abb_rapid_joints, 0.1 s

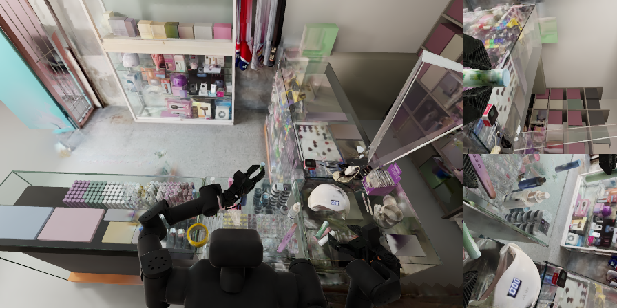R joints 23 -23 -71 -153 5 74 95, 267 -444 177, 76 29 -59, 37 -93 3, 95. L joints -58 31 -67 -113 63 18 34, 558 -132 211, 77 -64 -7, -64 -77 -3, 20. Camera -108 -3 1114, 64 3 -77, 4 -100 0
T_ROB_R: MoveAbsJ [23.3,-23.4,-71.2,-152.7,4.8,74.0,95.0], vmax, fine, tool0;
T_ROB_R: g_MoveTo 94.6;
T_ROB_L: MoveAbsJ [-58.1,30.7,-67.2,-113.2,62.6,17.6,33.9], vmax, fine, tool0;
T_ROB_L: g_MoveTo 19.8;

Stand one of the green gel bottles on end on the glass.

T_ROB_L: MoveAbsJ [-53.9,27.7,-72.2,-106.0,55.8,9.8,32.1], vmax, fine, tool0;
T_ROB_L: g_MoveTo 0.0;
